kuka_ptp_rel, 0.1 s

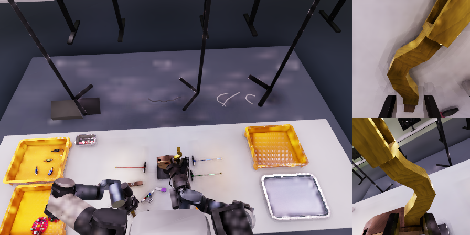R joints -31 -27 59 -110 57 63 21, 389 -33 195, 96 15 -23, 3 -89 -45, 27. L joints -62 73 -94 -115 59 44 -13, 162 234 22, -16 -13 -98, 55 -84 3, 29. Camera -98 -22 1317, 57 -2 -82, -5 -100 -1

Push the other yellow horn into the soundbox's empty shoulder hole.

R: GRIP(26.3)
L: PTP_REL {A1 0.11, A2 -0.22, A3 -0.02, A4 0.23, A5 -0.15, A6 -0.03, A7 -0.08}
L: GRIP(30.1)
